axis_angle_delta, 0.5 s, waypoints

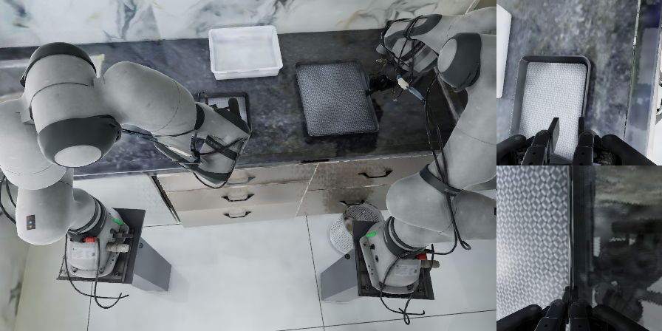R 592 -462 34, -6 39 -92, 14 -91 -39, 5. L 337 95 131, 47 -12 -87, -87 -23 -43, 26. Camera -280 -11 1125, 44 1 -90, 5 -100 1

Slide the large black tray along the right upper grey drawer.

right position: -2.0 0.4 -0.8; rotation: -0.64 -0.06 0.76 0.7; gripper: 0.0
left rotation: 0.32 -0.32 -0.89 0.1; gripper: 2.6
